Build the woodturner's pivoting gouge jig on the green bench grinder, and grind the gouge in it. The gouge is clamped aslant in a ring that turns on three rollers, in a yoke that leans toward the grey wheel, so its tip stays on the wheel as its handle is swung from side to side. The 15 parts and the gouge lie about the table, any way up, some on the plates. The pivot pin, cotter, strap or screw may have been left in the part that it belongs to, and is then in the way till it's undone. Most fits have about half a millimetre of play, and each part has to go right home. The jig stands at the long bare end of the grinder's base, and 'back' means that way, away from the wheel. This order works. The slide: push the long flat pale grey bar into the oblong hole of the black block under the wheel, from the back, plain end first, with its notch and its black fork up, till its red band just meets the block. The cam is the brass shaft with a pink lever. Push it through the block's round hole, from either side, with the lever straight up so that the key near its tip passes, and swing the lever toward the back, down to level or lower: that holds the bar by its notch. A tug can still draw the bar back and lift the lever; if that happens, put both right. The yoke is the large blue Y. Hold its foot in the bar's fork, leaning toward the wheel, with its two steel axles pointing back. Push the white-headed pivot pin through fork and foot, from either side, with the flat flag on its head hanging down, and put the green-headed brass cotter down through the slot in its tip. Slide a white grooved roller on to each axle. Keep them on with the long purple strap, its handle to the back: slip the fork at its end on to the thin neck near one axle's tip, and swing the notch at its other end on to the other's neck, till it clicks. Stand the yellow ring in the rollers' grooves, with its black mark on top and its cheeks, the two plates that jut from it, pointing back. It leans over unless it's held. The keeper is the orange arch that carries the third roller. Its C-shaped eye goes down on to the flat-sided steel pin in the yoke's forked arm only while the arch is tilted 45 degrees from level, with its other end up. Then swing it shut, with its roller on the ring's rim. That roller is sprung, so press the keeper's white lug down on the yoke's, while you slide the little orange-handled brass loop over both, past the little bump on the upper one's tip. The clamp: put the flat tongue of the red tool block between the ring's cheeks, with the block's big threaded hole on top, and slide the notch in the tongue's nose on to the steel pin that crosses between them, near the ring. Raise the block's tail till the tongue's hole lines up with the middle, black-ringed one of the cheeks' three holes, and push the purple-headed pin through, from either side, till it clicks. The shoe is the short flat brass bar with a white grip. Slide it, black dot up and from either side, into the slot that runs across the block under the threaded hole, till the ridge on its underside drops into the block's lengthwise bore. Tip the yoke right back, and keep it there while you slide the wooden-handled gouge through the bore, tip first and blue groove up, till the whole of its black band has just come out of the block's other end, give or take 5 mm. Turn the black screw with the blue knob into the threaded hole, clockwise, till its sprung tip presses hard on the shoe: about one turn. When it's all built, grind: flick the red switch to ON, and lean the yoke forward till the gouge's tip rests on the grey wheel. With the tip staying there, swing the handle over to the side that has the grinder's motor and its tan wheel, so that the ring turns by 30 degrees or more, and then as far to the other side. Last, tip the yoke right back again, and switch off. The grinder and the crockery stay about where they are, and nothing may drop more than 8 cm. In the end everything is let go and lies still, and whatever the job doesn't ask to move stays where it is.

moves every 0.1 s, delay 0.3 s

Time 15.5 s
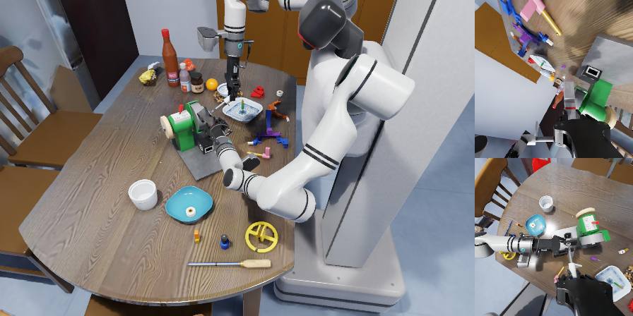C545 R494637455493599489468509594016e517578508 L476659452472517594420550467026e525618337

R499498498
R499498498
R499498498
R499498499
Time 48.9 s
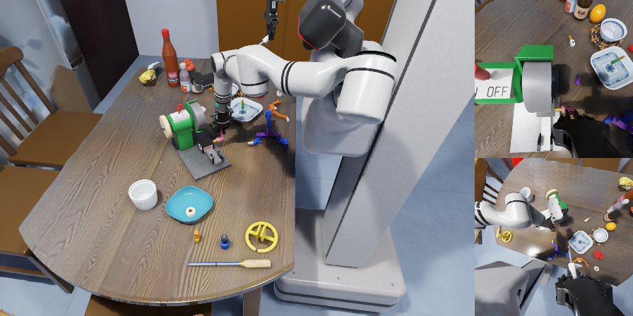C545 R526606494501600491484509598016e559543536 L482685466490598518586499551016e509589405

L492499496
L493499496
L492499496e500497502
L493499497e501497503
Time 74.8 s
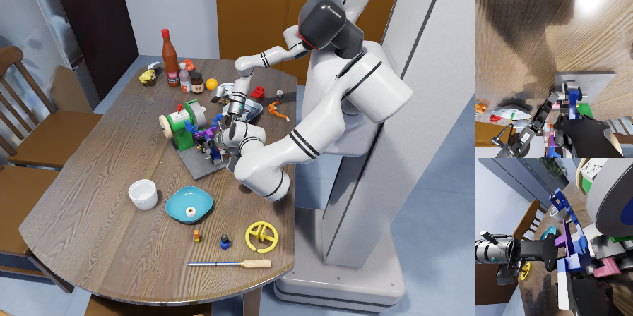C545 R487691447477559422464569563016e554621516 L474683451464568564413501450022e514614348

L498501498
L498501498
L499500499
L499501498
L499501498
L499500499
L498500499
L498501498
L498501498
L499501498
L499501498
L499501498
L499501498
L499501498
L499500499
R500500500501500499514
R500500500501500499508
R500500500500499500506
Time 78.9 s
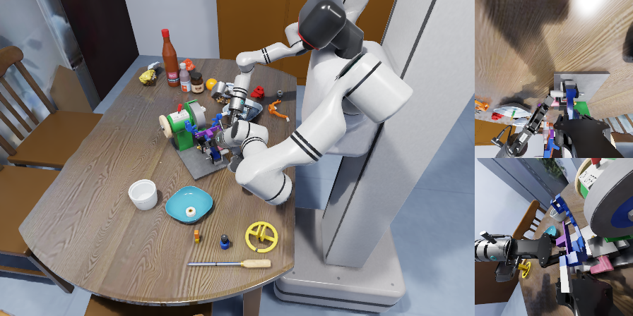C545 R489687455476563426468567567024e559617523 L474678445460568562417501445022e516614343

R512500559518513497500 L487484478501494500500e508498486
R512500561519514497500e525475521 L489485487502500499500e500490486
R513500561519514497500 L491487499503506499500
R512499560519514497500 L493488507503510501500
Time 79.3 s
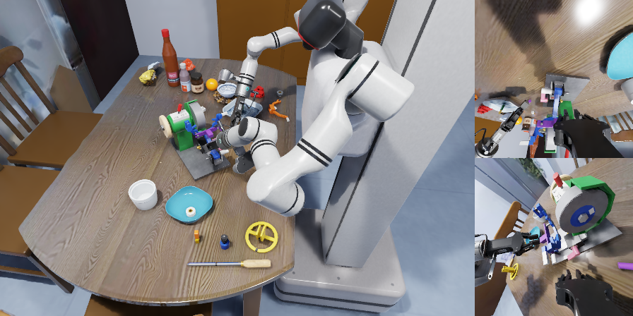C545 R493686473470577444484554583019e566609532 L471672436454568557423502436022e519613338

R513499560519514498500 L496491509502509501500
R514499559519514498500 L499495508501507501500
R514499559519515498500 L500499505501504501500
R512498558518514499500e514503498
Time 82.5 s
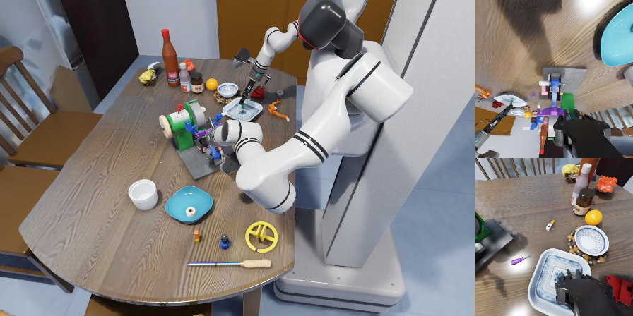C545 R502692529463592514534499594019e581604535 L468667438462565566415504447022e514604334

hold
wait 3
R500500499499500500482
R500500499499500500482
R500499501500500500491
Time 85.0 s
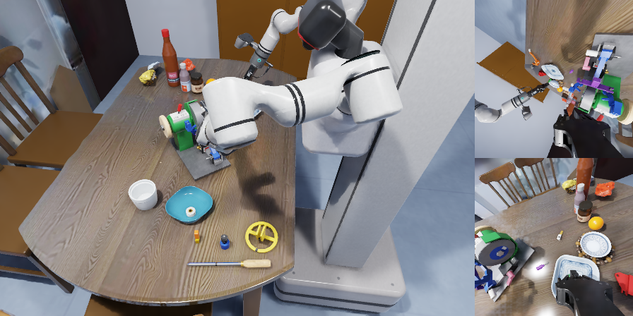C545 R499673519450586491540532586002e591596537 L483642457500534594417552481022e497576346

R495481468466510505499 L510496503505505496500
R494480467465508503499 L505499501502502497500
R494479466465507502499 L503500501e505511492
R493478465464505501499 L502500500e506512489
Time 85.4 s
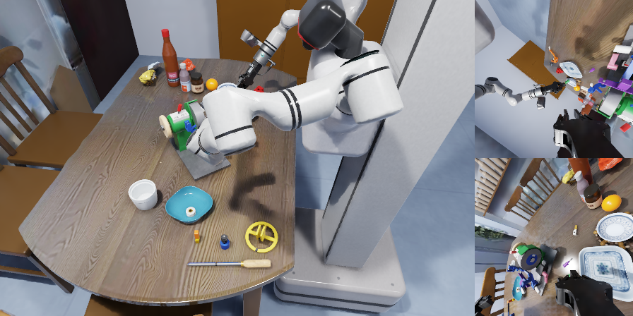C545 R497665504438567459545573552002e598601532 L489638459513522597422562497022e498582348

R493478465464503500499
R492477466465501499499
R492476466465499498499
R492476466466497497499 Le504509494
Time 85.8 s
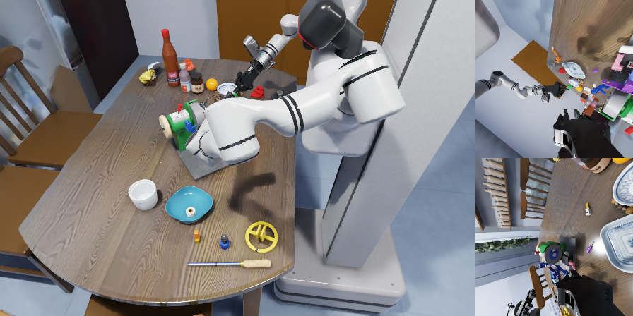C545 R495658493435544439547587513003e597609527 L490638459514521597422563497022e499585346

R493477465466495496499 Le505510493
R494479469470494496499 L500502499
R495481473474494497499
R496486481482496498499
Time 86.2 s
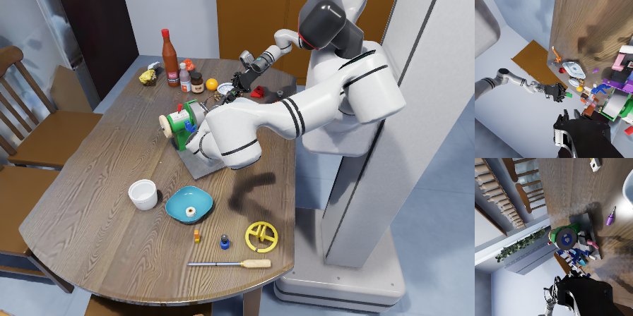C545 R492649480438514422552581473003e588617523 L490638459514521597422563497022e499586345

R497491486488497498499
R498496493494498499499
R499499497
hold
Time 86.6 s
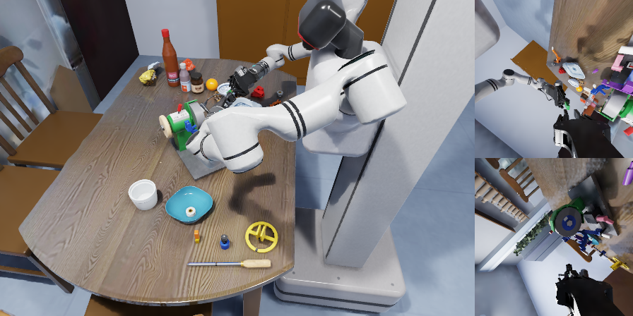C545 R491643472444494417557570456003e578622520 L490638459514521597422563497022e500587345

hold
hold
L500500503
L501501506
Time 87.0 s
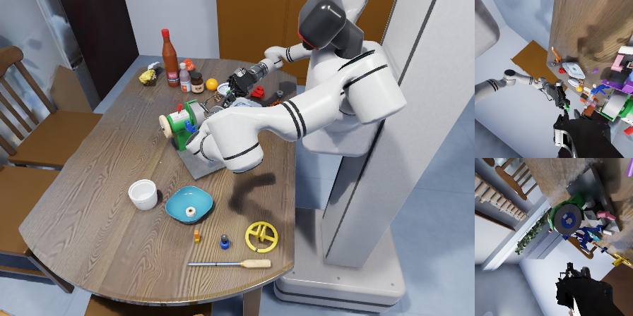C545 R491643472444493417557569456003e577623519 L490638459514521597422563497022e500587345

L501501507
L501501507
L501501507
L501501507
L501501507
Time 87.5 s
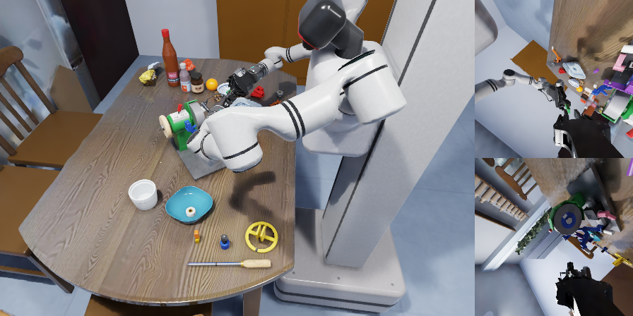C545 R491643472444493417557569456003e577623519 L490639462514521597422563497022e499588346

L501500508
L501500508
L500501507
L501501507
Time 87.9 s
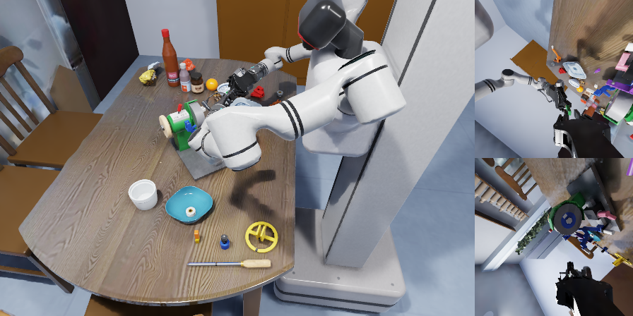C545 R491643472444493417557569456003e577623519 L491639465514521597422563497022e499589348

L501501507
L501500506
L500501505
L500500504
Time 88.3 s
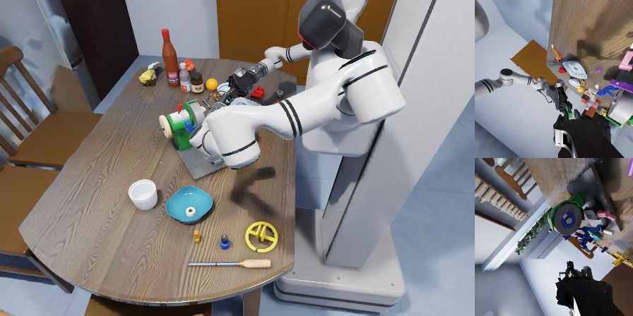C545 R491643472444493417557569456003e577623519 L491640467514521597422563497022e499590350

L500500502
hold
hold
L500499500500501501479
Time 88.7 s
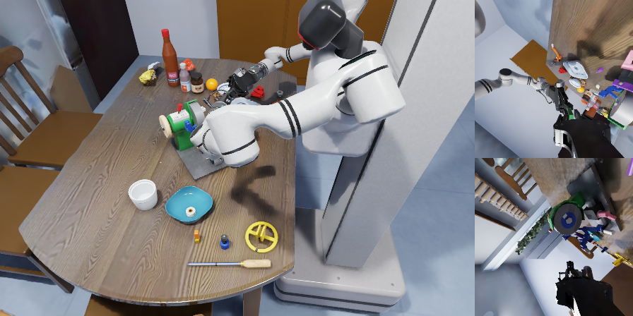C545 R491643472444493417557569456003e577623519 L491640468514521597422563497022e499590351

L500499500500501501479
L501500500500500500488
L500501500500500500493
L500501500500500500493
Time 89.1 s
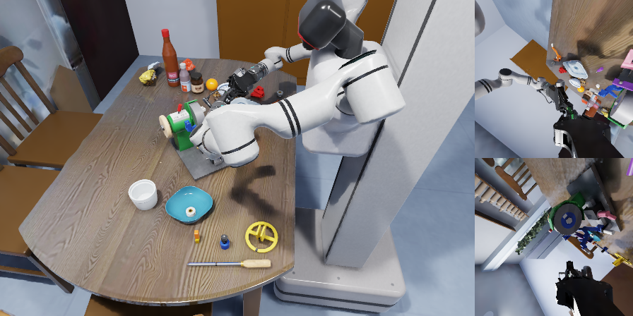C545 R491643472444493417557569455003e577623519 L491640468514521597422563498008e499590351

L500501500500500500493
hold
hold
hold
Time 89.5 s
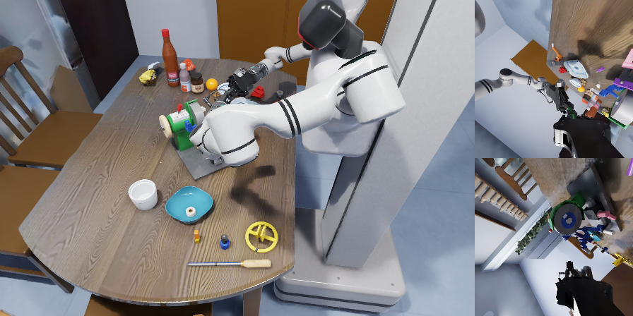C545 R491643472444493417557569455003e577623519 L491640468514521597422563498008e499590351

hold
R500500500500500500514
R500499500500500500509
R500499500500500500506
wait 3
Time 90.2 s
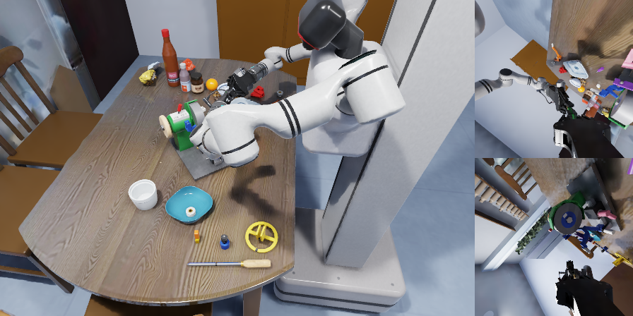C545 R491643471445493417557569456011e577622519 L491640469514521597422563498008e499591351

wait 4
R506501509499500499500
R513502517
R519502522497501497500
R522502524495502496500
R522502522495502495500
R520501520494502494500
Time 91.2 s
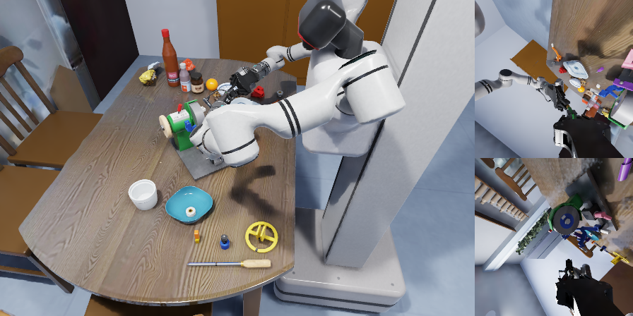C545 R495643477444492417559567454011e578622521 L491640468514521597422563498009e499591351

R512501511496501497500
R504501504
hold
hold
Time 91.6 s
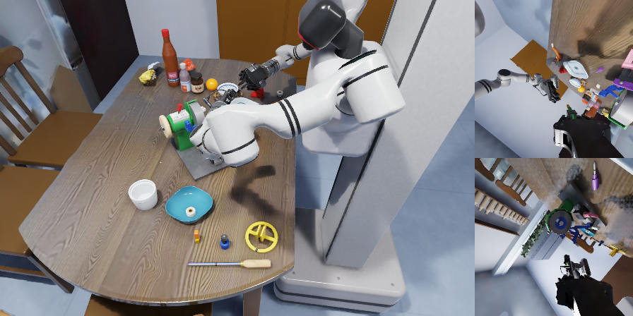C545 R503644484441490420562559447011e580620522 L491640468514521597422563498009e499591351

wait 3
R504500503499500499500 L500499491499500500492
R508500506498500497500 L499498482498499501492
R505500505498500498500 L500503479493497501492
R502501503 L502508482489495502492
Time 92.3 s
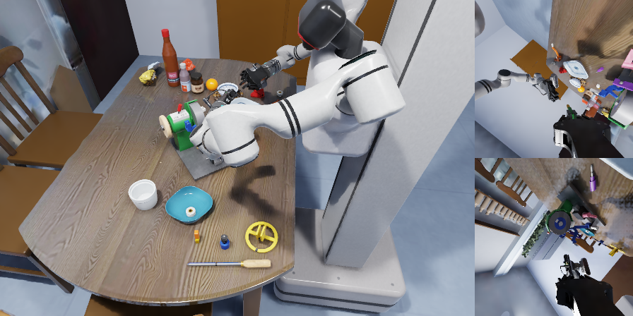C545 R504643485442489420562558447011e580620522 L491639466514522597422563497009e499588349

L505513486483493503492
L506518488479492504492
L506521489477492504492
L504524488475492504492
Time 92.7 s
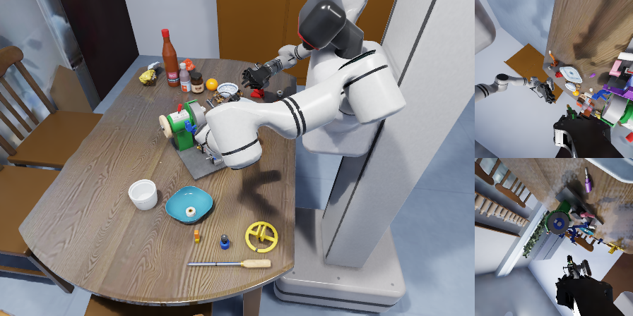C545 R505644486441489420563557446011e580620522 L494644460506540592421558480009e498580345

L503523488475494505492
L501523488475495505492
L495525487474497505492
L493526487474499504493
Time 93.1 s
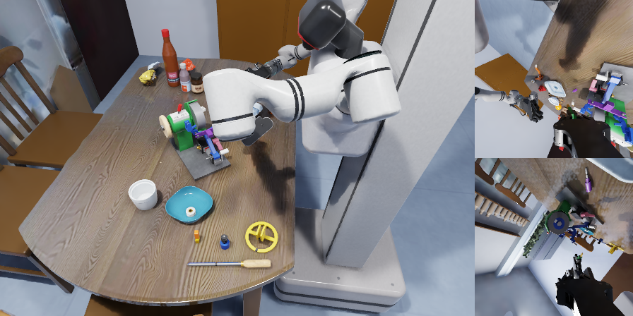C545 R505644486441489420563557446011e580620522 L496653455496566575423546456009e497567352

L485527486475500503493
L483530483476501502493
L475529483480502502493e499520524
L471528484483505502493
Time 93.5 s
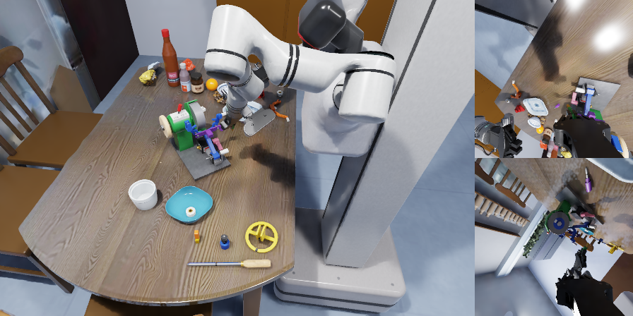C545 R505644486441489420563557446011e580620522 L491664448489588546420520443009e496557370

L470524485488505501493
L474519489492506501492
L481512493496504500492e497530494
L488508496498502500492e497528490
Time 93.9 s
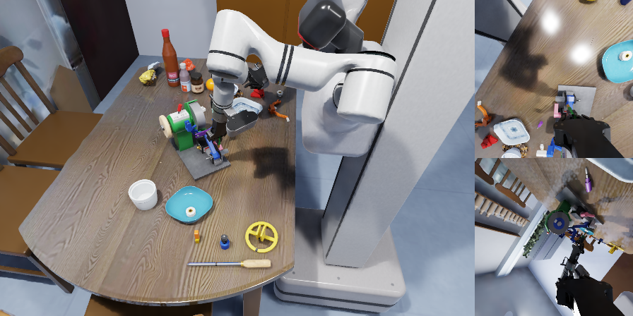C545 R505644486441489420563557446011e580620522 L478675442487596524416502446009e495564378

L495507496
L500503498
hold
hold
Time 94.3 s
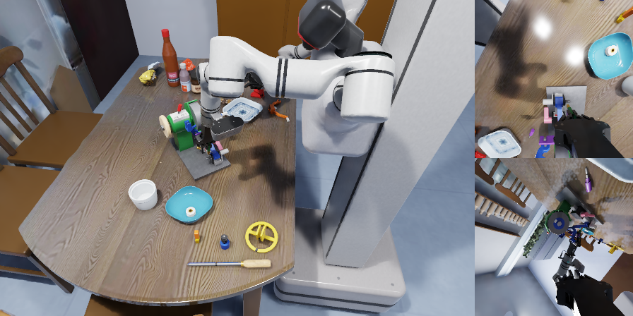C545 R505644486441489420563557446011e580620522 L472678439487597521413499450009e494572378

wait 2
L500502501501500500492
L501504501503500501492
L501504500
L500502499e500507494
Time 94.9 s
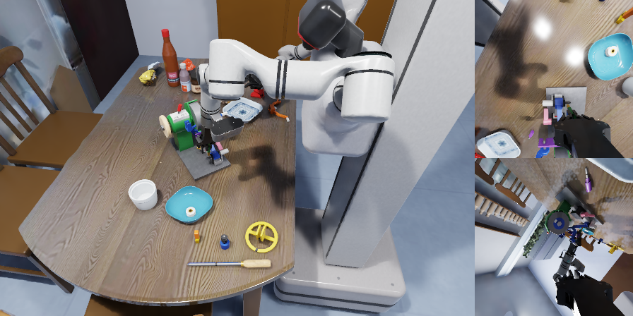C545 R505644486441489420563557446011e580620522 L472678440487597521413499450009e494573377

Le500507496
L501502499
hold
hold
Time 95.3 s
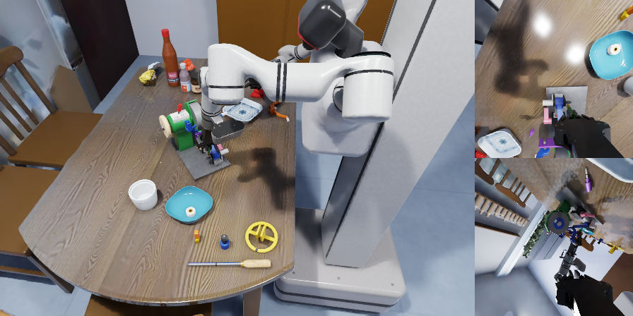C545 R505644486441489420563557446011e580620522 L472679440486596523413499450009e494575375

hold
L501503500
L501506500499499499492
L500505500
L501505500e501513498
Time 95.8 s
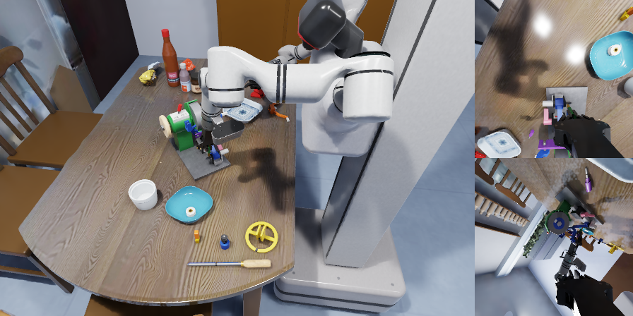C545 R505644486441489420563557446011e580620522 L473679440486596523413499450009e494576375

L501506500e501515496
L501506499
L500500500
hold
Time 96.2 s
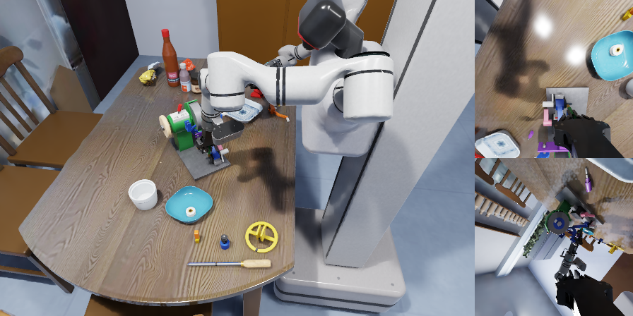C545 R505644486441489420563557446011e580620522 L472681440486597522414500449009e494579375

hold
hold
hold
L500503500
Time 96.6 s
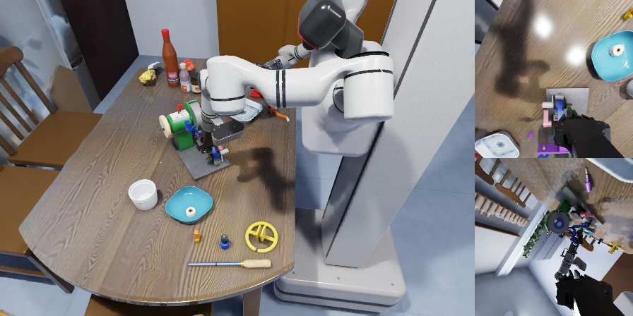C545 R505644486441489420563557446011e580620522 L472681440487597522414500449009e495580375

L500505499
L501507499
L500508499
L500508500
L500508500
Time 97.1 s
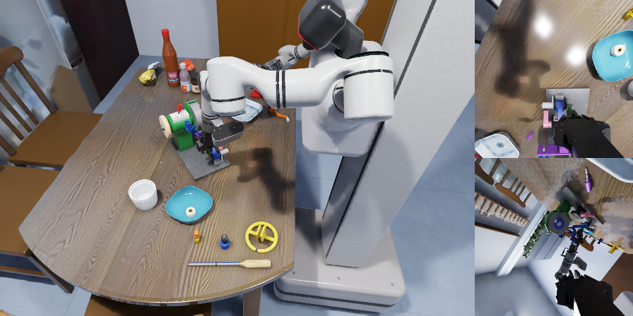C545 R505644486441489420563557446011e580620522 L472682440487597522414500449009e495581375

L501506500e502511498
L501505499e502511498
L501504499
hold
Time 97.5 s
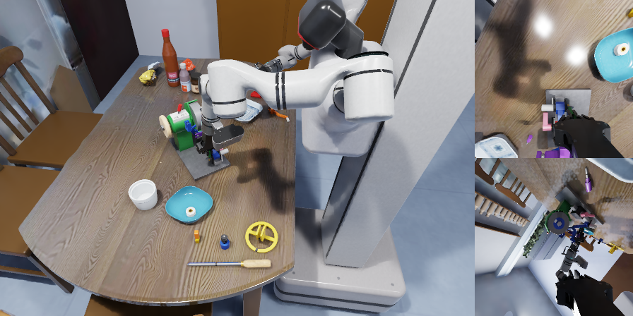C545 R505644486441489420563557446011e580620522 L472685440486597522414500449009e495583375

hold
hold
hold
hold
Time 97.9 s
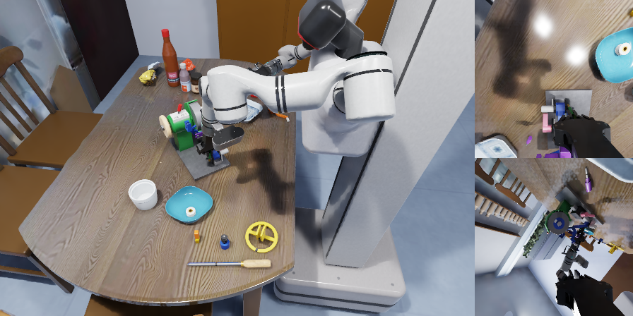C545 R505644486441489420563557446011e580620522 L472686440486597522414500449009e495585375

hold
L500500500500500500514
L500500500500500500509
L500500500500500500506
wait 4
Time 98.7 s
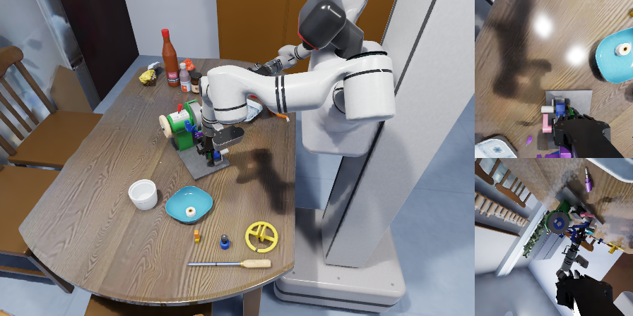C545 R505644486441489420563557446011e580620522 L473686440487597522414500449017e495584373

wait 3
L502489497501501500500
L503479495503502501500
L502475493508504503500
L502476492512506504500
L502478492518506506515
L502480494523506508515
L503485495526504509511
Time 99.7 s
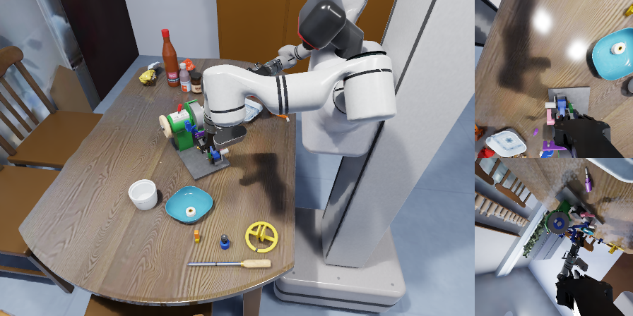C545 R505644486441489420563557446011e580620522 L475676438485592537410503457019e496582359

L502487497527502510500e536536439
L504491499526499510500
L504493501526496510500
L506497505525494511500
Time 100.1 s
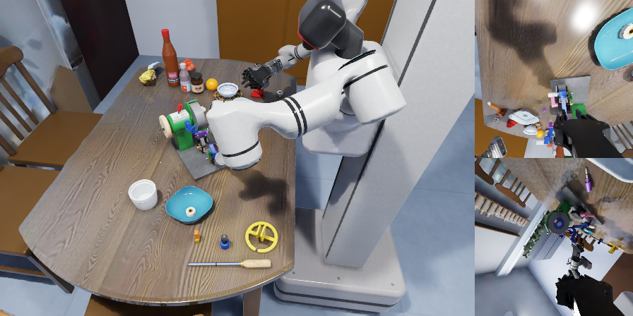C545 R505644486441489420563557446011e580620522 L476668438476569568407503465032e507592337

L505498507525492511500
L505500509522491510500
L504500510518491509500
L503499509513493506500
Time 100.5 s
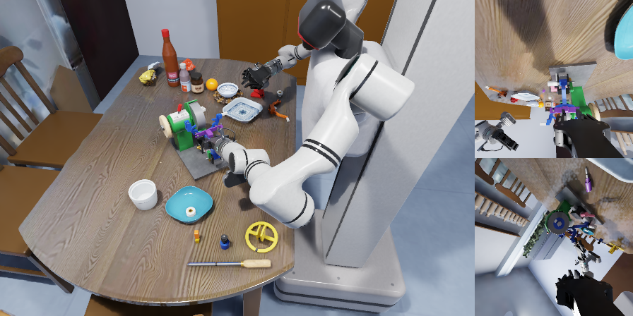C545 R505644486441489420563557446011e580620522 L477667440461537584409500458032e528611329

L502499507509495504500
L500499504504497502500
hold
hold
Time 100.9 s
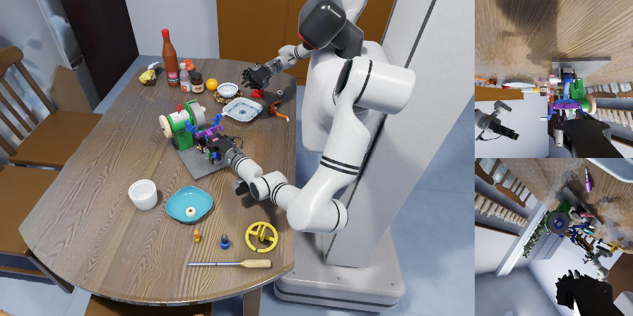C545 R505644486441489420563557446011e580620522 L478667443451520585413499451032e540623333

hold
hold
L499500502503500502500
L497502504505501503500
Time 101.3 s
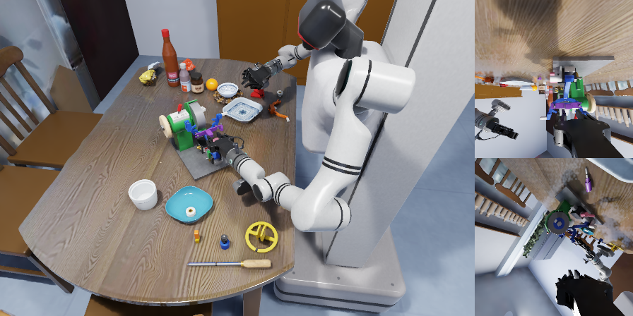C545 R505644486441489420563557446011e580620522 L477667443450519585414499449032e542625336

L498502506505501503500
L498499508505501503500
L499501508505501502500
L498501507504501502500
L498499508503501502500
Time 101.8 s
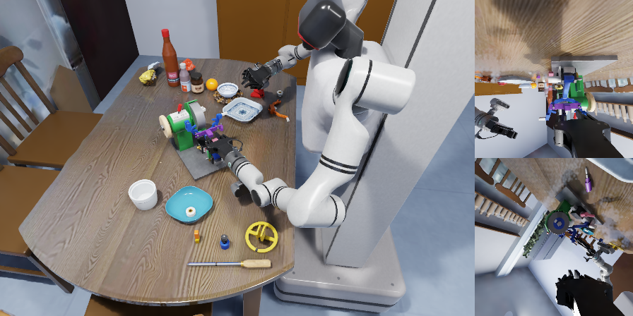C545 R505644486441489420563557446011e580620522 L476668445450511586414499450032e540626339

L498499508
L499499507
L498499507
L496500507
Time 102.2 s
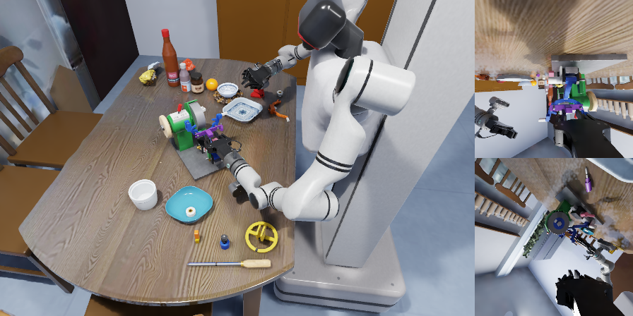C545 R505644486441489420563557446011e580620522 L475669447450507586413499450032e538628343

L496500506
L497500505
L497500504
L498500502
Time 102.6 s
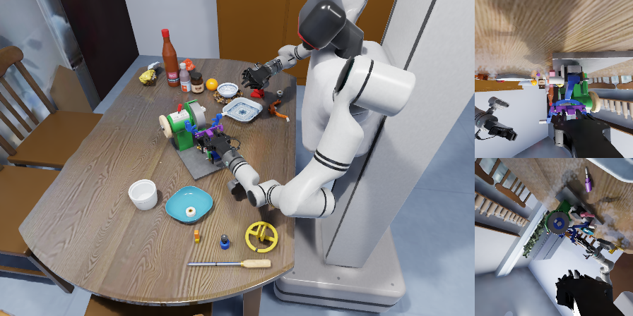C545 R505644486441489420563557446011e580620522 L474669449451507587413499451032e537628345

hold
hold
hold
L500500501500500500468
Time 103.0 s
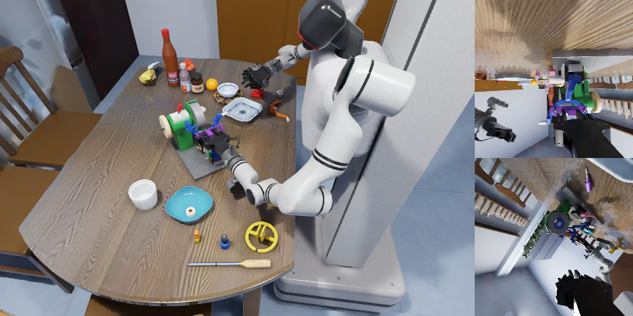C545 R505644486441489420563557446011e580620522 L474669450451507587413499451032e537628346

L500500500500500500468
L500500500500500500480
L500500500500500500484
L500500500500500500484
L500500500500500500484
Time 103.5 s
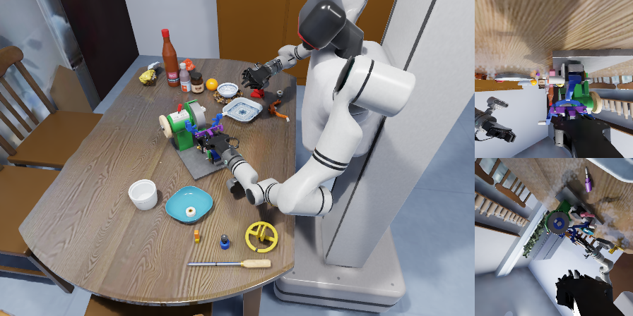C545 R505644486441489420563557446011e580620522 L474669450451507587413499451017e537628346

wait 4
L500499500498499498490
L500498500496499496490
L500499499496499495490
L500498499496499495490
L500497499499499495490
L500497499501499494490
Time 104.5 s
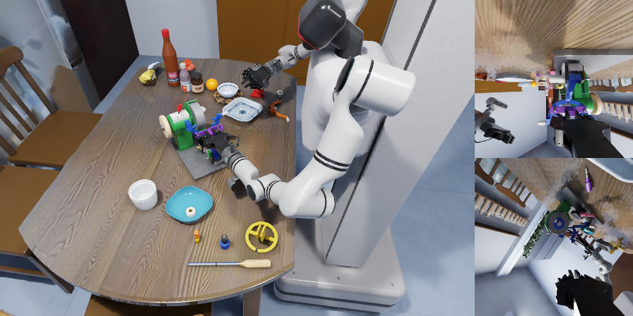C545 R505644486441489420563557446011e580620522 L473669451450514585414501449017e538627343

L500496500503499494490
L500496500503500494490
L500496500503500495490
L500495501503500495490
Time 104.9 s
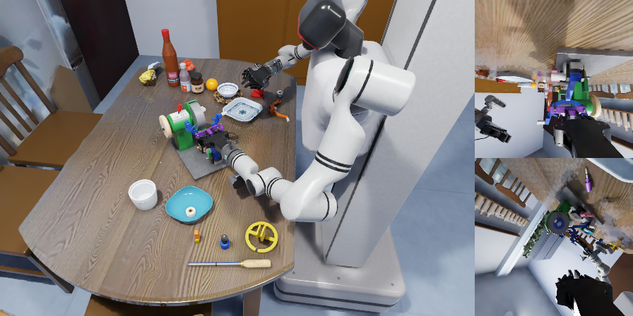C545 R505644486441489420563557446011e580620522 L473668450450517585415510448017e537626341

L500495502503500496490
L500495501502500497490
L500496501
L500497501
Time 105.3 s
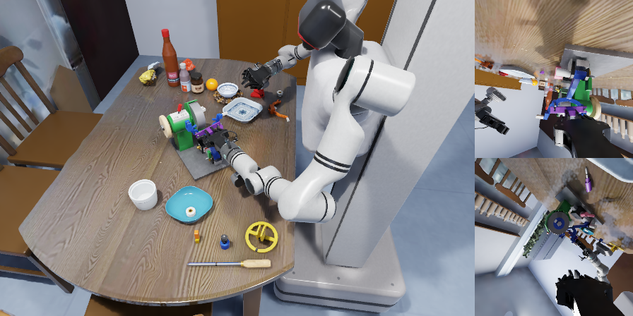C545 R505644486441489420563557446011e580620522 L473667450451518585416517449017e536626340

L499498500
L499498500
L500498500
L500497501
